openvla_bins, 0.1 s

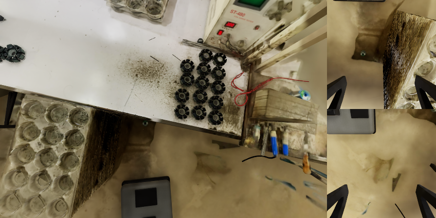R 64 492 501, -8 18 98, -7 -98 17, 89. L -302 492 469, -10 11 99, -99 8 -11, 89. Base. Camera 742, 8 -14 -99

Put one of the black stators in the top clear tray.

128 128 128 128 128 128 252 128 128 128 128 128 128 252 130 128 128
